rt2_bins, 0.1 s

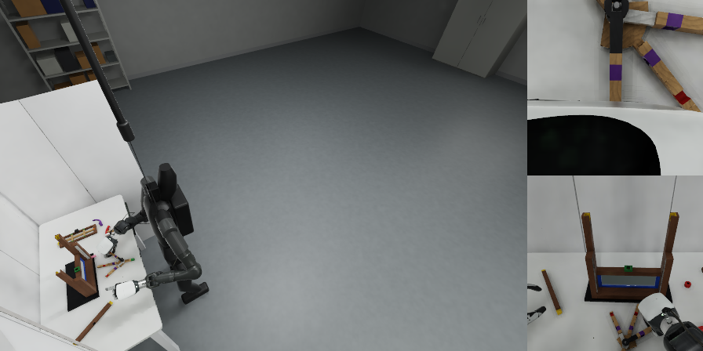R 404 -68 25, -6 9 -99, 86 51 -1, 11, tips -57 137 171, -52 170 165, -41 122 106, -58 127 97, -85 124 93. L 404 264 171, 65 -61 -44, 69 25 68, 44, tips -5 120 188, -5 184 181, 5 124 115, 24 130 113, 45 130 116. Camera -29 1224 1692, -37 -59 -72, -84 53 0

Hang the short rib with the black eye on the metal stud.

0 129 128 128 128 128 128 255 128 128 128 128 128 128 128 128 128 128 128 128 128 128 128 128 128 128 128 128 128 120 128 128 128 128 128 128 128 128 128 128 128 128 128 128 128
